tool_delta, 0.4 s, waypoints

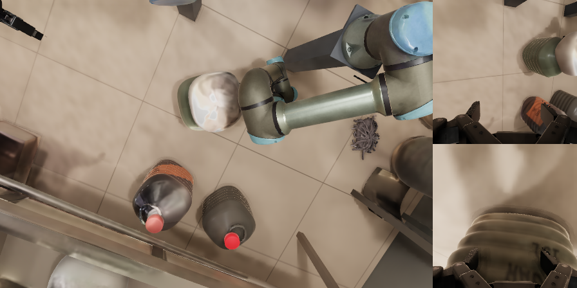R 143 1402 -71, -57 82 8, 15 19 -97, 87. L -523 894 150, 29 89 -34, 83 -42 -38, 87. Camera 1531, 4 97 -22, 100 -5 0

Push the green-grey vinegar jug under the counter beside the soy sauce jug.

R500501499500500500501 L500500500500500500501
